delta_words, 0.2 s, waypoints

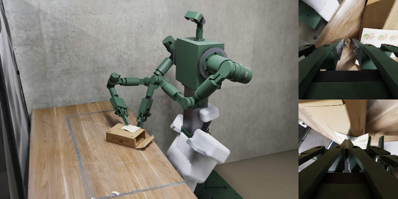R -143 805 1767, 39 47 -79, 65 47 59, 0. L -69 863 1794, -29 94 -15, -40 -26 -88, 24. Camera 897, 0 34 94, 100 0 0

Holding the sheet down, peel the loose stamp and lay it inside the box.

R right 0 L left 1 down 2 near 1 tipaway 0 open 1
